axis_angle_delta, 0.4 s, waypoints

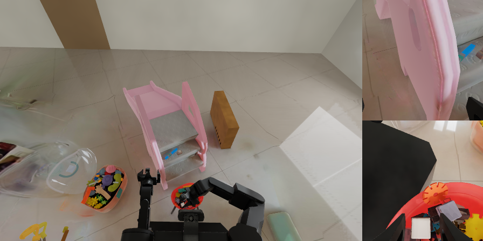R 240 20 479, -31 64 -71, 90 44 1, 34. L 449 238 467, 93 2 -36, 1 -100 -3, 99. Camera -53 45 1550, 67 -1 -75, 0 -100 1

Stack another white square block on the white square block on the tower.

right position: 0.0 -0.6 -1.6; rotation: -0.48 0.36 -0.80 1.3; gripper: 3.4
